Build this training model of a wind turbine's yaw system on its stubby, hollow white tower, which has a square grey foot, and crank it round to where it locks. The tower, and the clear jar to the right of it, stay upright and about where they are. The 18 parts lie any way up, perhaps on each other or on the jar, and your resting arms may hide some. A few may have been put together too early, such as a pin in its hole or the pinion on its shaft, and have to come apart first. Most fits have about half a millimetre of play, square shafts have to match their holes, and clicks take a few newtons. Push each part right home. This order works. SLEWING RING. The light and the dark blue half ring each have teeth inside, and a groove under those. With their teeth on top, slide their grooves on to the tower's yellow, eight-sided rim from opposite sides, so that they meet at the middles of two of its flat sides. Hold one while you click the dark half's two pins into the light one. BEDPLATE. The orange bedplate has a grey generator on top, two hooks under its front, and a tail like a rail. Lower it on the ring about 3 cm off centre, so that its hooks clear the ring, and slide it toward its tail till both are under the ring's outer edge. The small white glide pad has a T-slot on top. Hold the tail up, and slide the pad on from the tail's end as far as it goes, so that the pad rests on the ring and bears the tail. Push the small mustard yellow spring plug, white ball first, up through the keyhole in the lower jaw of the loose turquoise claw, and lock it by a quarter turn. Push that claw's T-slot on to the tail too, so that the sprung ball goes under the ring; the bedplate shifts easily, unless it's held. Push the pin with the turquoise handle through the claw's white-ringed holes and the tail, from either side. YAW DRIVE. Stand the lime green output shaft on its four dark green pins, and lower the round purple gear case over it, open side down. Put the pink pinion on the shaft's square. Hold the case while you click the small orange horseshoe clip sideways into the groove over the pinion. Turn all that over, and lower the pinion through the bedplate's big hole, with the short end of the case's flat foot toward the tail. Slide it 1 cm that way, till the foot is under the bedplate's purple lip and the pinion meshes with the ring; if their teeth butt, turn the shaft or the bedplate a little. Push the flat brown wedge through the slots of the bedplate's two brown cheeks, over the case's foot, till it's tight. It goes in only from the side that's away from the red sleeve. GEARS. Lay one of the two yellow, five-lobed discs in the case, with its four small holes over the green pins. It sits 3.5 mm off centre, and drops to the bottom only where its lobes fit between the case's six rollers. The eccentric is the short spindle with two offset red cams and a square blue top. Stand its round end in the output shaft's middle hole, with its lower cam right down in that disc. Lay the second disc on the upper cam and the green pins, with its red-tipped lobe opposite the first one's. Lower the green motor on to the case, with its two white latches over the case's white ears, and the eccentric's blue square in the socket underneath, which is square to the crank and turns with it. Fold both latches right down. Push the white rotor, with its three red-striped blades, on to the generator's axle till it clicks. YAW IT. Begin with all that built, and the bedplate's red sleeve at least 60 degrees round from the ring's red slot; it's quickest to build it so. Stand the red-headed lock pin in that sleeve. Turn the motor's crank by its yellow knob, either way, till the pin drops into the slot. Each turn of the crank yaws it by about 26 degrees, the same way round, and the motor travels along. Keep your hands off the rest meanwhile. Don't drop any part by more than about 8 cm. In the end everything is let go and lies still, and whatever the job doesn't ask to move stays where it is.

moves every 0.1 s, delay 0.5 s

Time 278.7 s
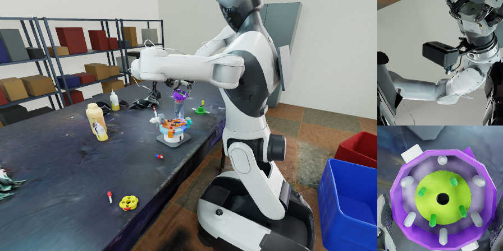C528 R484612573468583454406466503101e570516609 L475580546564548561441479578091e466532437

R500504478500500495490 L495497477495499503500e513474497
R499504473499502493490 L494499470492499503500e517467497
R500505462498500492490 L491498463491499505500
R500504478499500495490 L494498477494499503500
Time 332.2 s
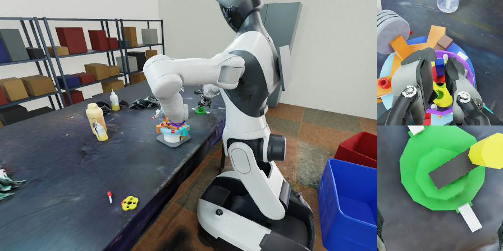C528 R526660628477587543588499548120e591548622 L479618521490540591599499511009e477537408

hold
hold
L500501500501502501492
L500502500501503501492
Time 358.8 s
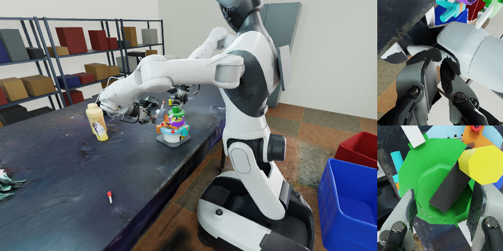C528 R480615520464589473438499578053e547520591 L452616485566563540541425552000e469539423

R500507501
R499507501
R499508501
R499505501
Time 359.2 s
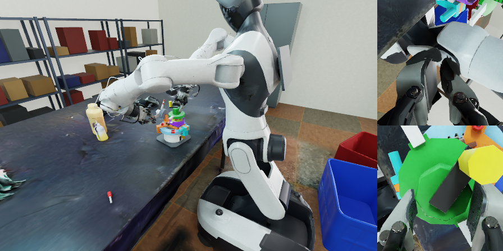C528 R480618520464589473438499579053e546522591 L452616485566563540541425552000e469539423

R500502501
hold
hold
R499500500501504501490
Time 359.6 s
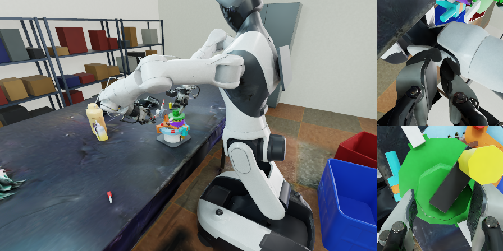C528 R480620520464589473438499579053e545523591 L452616485566563540541425552000e469539423

R499501500501507501490
R501502498500507500490
R501502499499507499490
R501501499499508500490
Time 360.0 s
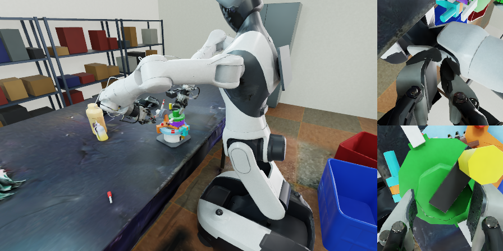C528 R480621520464589473438499579053e545524591 L452616485566563540541425552000e469539423

R500501499500508500490
R501501498500507500490
R500501498500507500490
R501504499500504500490
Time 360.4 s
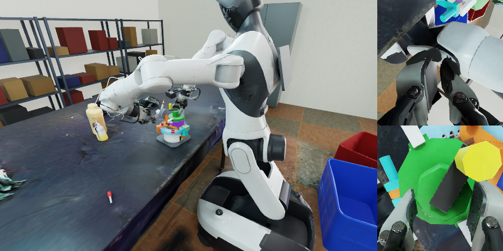C528 R480622521461589477446498584053e544524590 L452616485566563540541425552000e469539423

R501506499e498510502
R500506500e499508503
R500506500
R499506500
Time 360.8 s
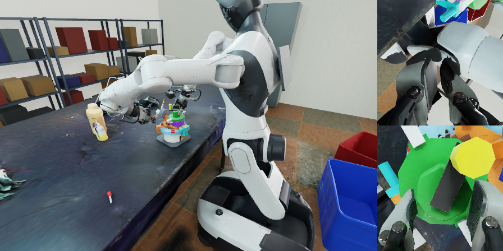C528 R480622521458589482456498590053e543526590 L452616485566563540541425552000e469539423

R499505500
R500505500
R500505501
R500504501
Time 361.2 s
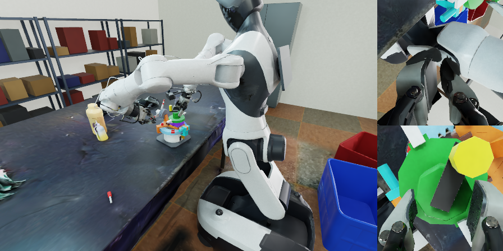C528 R480624520458589483458498591053e543529590 L452616485566563540541425552000e469539423

R500504501
R500505501
R500505501
R500504501
R500504501
R500505501
R500505501
R500504501
R500504501
R500505501
R500503500
R500502500
R500502500500500500514
R500502500500500500514
R500502500500500500512
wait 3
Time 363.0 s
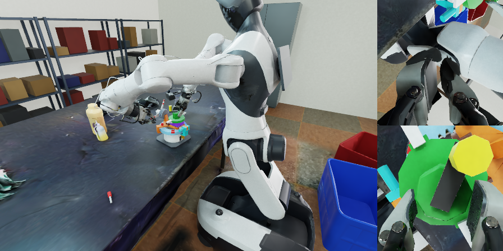C528 R480625520458589483458498591054e543529590 L452616485566563540541425552000e469539423

hold
hold
hold
hold
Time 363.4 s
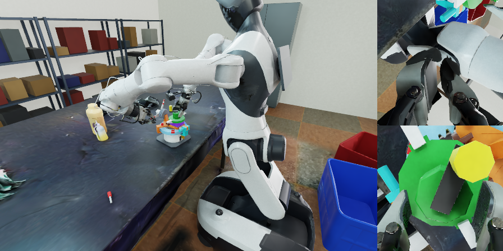C528 R480625520458589483458498591066e543529590 L452616485566563540541425552000e469539423

R500499500
R503493502
R506487503
R510476505
R514469506 Le499494505
R509476505 Le498493506
R505486504496507502460
R504492505492514503460e510517520
R506495505489516503460e513524523
R508498505489516502465
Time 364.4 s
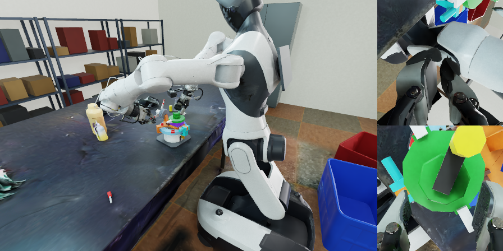C528 R482621521458589483458498591066e545526592 L452616485566563540541425552000e469539423

R508499506489515502477
R507500506488515503493 Le499493506
R506502507488515503500 Le498493507
R507504507487515502500e517528516
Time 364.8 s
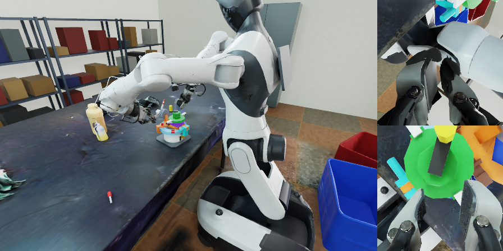C528 R485614523454587483467501594035e549526597 L452616485566563540541425551000e468537425

R507504507487515502500e518525514 L506501507
R506504508488515503500 L511501515
R506505507487514503500 L515499518
R507506506486513502500e521525510 L516499518
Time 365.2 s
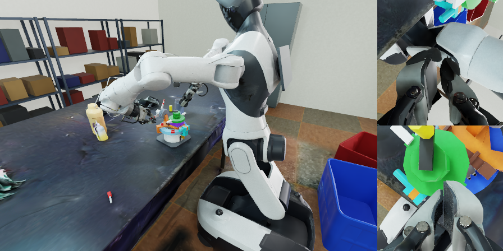C528 R486613526444581481491516598000e556538606 L452616485566563540541424551000e468536425

R506507507485514502500e520518508 L516498518
R505507508486514502500 L516498518
R506509508486513502500 L516499518
R505508506486512502500 L516500517
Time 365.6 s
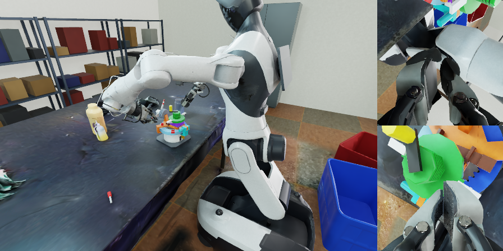C528 R487613529437575481508531595000e562549611 L453617488566563541541425552000e468535426

R504506504491507500500e510504503 L510500510
R503505503492506500500e507500502 L509501508500500499500
R501503505492507502500 L509503510
R503506505492508501500 L510503511
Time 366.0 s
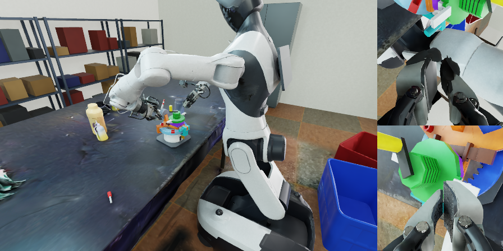C528 R489615532429567479525552581000e571559615 L460616496566564541541425552000e468533427

R503505503495505500500 L507502506
R502503501495503501500 L505504503
R501502501495504501500 L504506502e498497509
R501504502495505501500 L504508502e498497510
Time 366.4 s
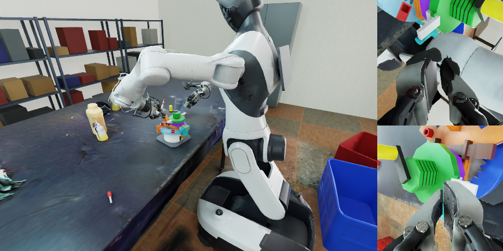C528 R489617534425562478532564570000e576563616 L463616501566563541541425552000e467533428

R501503501494504501500 L503508501
R501504502494504501500 L502507502
R501504503496504500500 L502506502
R501502503 L501504500
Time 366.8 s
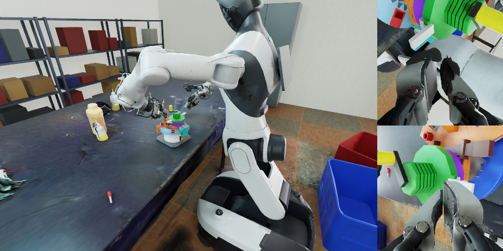C528 R490618535422559478536570562000e579566616 L465617504566563541541424551000e467533430

R500500502 L501502499
hold
hold
hold
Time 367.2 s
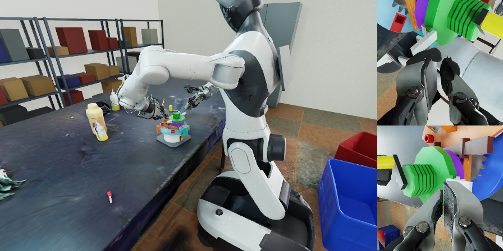C528 R490620535420556478538575554000e581569616 L466620505566563540541425551000e466533432

R500510501 L501511499500499499500
R500519501499500500500 L502520499500499498500
R501523501 L501523497
R502520501 L500520497
R501516499 L499516499
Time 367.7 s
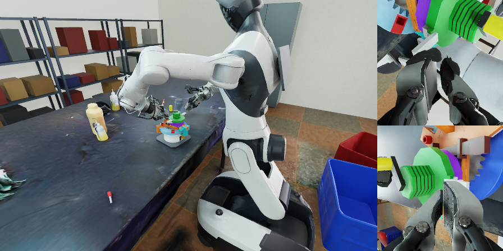C528 R490620535420557478539575553000e581570616 L467621505566563540541425552000e466533433

R501515498 L501513501
R499512496e500510496 L502512503
R498512495e499511495 L503511504
R497510493 L504509505
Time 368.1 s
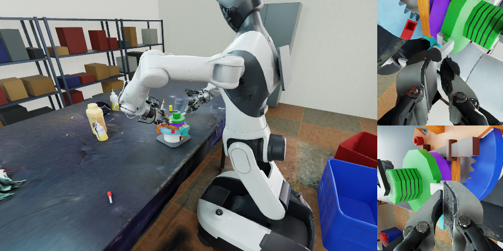C528 R490626536420556478539576552000e582571615 L467627505567562541539424552000e466537435

R496507493 L504507505
R496505494 L504505504
R496503495 L503504504
R496503494 L504503505
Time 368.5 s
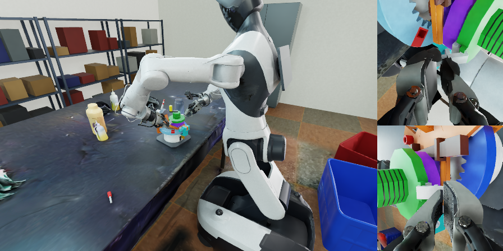C528 R490631536420556478539576552000e582574614 L467632505567562541539424552000e465540437

R496502494 L504502505
R496501494 L504502504
R498500495 L503501503
R498498495 L503500503
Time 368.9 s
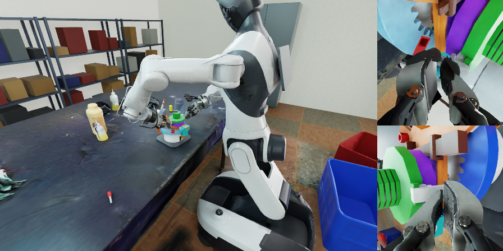C528 R489634534420557478540576552000e580577612 L469635507567562541539424552000e465541439

R498497495 L503500502
R499497495 L503500502
R499497495 L503500502
R499497495 L503499502
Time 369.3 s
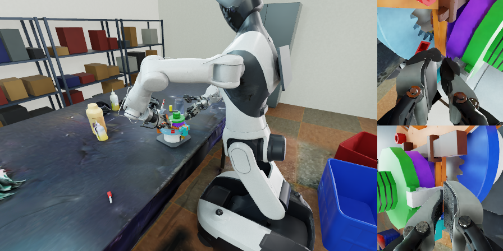C528 R488636533421557479540575552000e578578611 L469636508566562541539424552000e465542440

R499497495 L503499502
R499496495 L503499502
R499496495 L503499502
R499497495 L503499502
R499497495 L503499502
R499497495 L503499502
R499497495 L503499502
R502498501 L499500497
R506500508499500500500 L495501491
R510489514 L490490486
R511478516 L486479484
R503479514507495499540 L479486481498498504534
R495486513513491497540e498483506 L473500477497498507534
R493491509509494498533e496490503 L481504483497498505526
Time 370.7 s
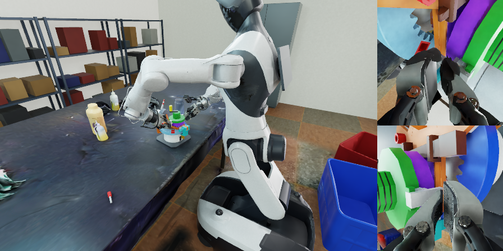C528 R488636533421557478540576552000e579577612 L469636508567562541539424552000e465541440

R493491506506495499513 L483510484497498506508
R495493506509493497500 L481517480496499508500
R492491507510492497500 L479521475495499509500
R492489505510492498500 L478519474495499509500e502505490
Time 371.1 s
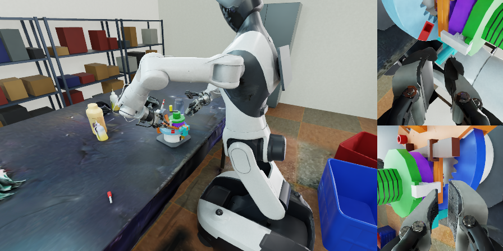C528 R491631539423560479540571558019e584572616 L464631501565564540541426553017e465539436

R492490505510492498500 L478518472494499509500e502506488
R492490503509491497500 L478517474495498509500
R492489503509491497500 L479516474496499508500
R492488504510491497500 L479515470495500508500
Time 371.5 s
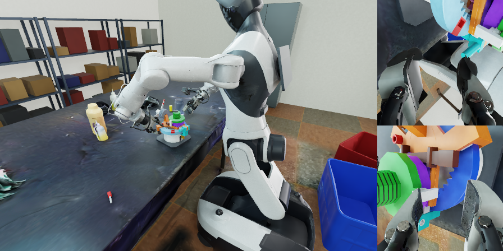C528 R489628541428566479537562570041e581566617 L456636494558572538547433557033e466538434

R492489503510491497500e481466496 L478515469494500508500
R492488502509491498500e481463495 L479513469495500508500
R493488501509490498500 L479511468495501509500
R494488501509490497500 L480511467494501508500
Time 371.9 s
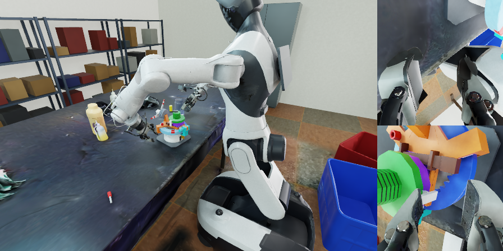C528 R487625543434572480530551581041e576559617 L448644484548582532555443561033e466540430

R494488500509490497500 L479509468495501508500e503504488
R494487499509490497500 L479508467495502508500e504505487
R494488499508490497500e486466486 L481508467495501507500
R495488498508490497500e487465485 L481506468495502507500
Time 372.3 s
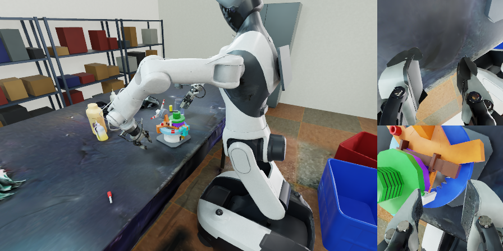C528 R485621543440578480521539590041e569547616 L440649473538589526562455564033e467540429

R497488500509490497500 L482505465495502507500
R497488498508489497500 L482505464494502507500
R497488498508489497500 L482503464494502507500
R498489497508489497500 L483501465494503507500e504502489
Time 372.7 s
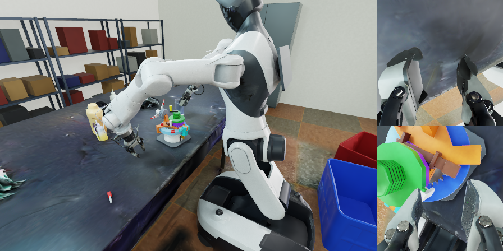C528 R484618543447582481511529595041e565538613 L433653461529594519568466565033e468541425

R499489496507490497500 L483501464494503506500e505503488
R500489496507489497500 L484501466495503506500
R501489496506489497500 L485500464495504506500
R502490497506489497500 L487499463495504505500
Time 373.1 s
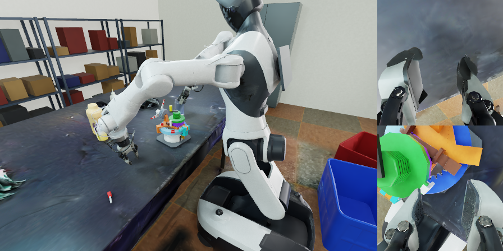C528 R484614541454587482498519598041e560526607 L426655449520597511573478564033e469541423

R503491496506489496500 L486498463494504505500
R503491496506489496500 L487498463494504505500
R502492496506490497500 L489498466494504504500
R501495498504494499500 L492499476496502503500
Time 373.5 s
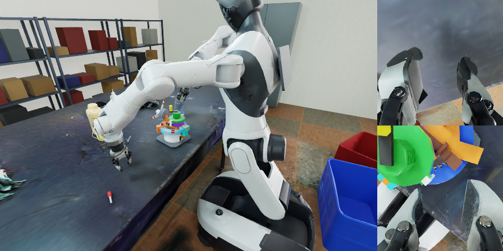C528 R484609539462591484481510598041e558517601 L419656434511599501579491561033e470542419

R502496498503495499500e498499498 L494501481497502502500
R503496498503494498500e499500498 L496504480497502501500
R502496497502494498500 L497504480497502501500
R502497498502496499500 L497503484497501501500e502506497
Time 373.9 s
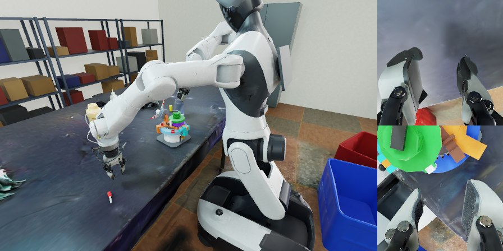C528 R486606537470594485466504594041e556512597 L414656420503600492583501555033e471542417

R501497499501497499500 L497502487498501501500
R501498498501497499500 L498502490
R500498499502497499500 L498502490498501501500
R501498499502497499500 L498501490
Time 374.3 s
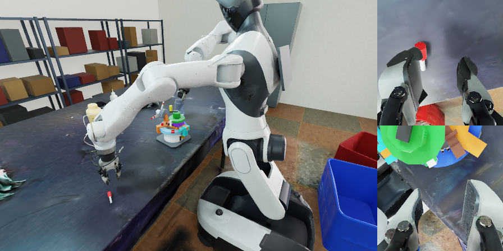C528 R488605536474596487459501591041e555511595 L411656413500599488585506552033e471543417

R500497499501497500500 L498501491
R500498499 L498501491499501500500
L499501493
L500500496
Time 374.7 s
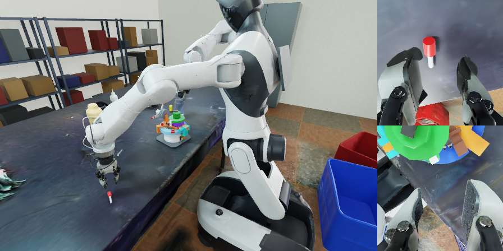C528 R488604535476596487455501589041e555510594 L410658409499599486586508550033e472545416

L500500498
hold
hold
L500499498
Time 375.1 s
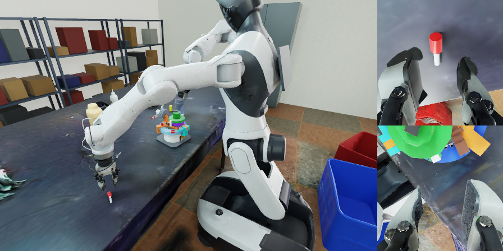C528 R489603535477596487452501588041e555510593 L410658406498599485587509549033e472546416

hold
hold
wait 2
L500506499
L500512499
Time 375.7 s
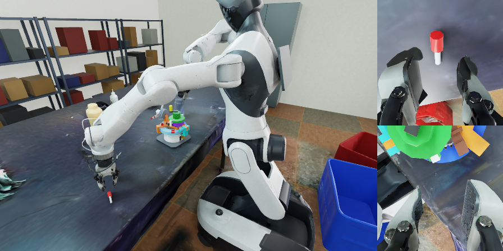C528 R489603535477596487452500588041e555510593 L410658406498599484587510549033e472547417

L500516498
L500516498
L500514497
L501511498
L500509499
L500508500
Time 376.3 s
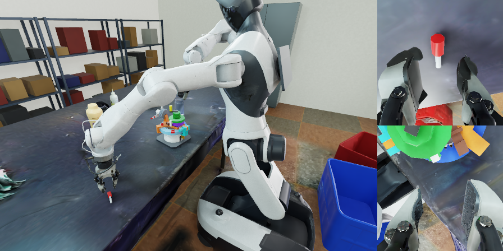C528 R489603535477596487452500588041e555510593 L409661405498599485587510549033e471549418

L500506500
L500505500
L500506500
L500506500
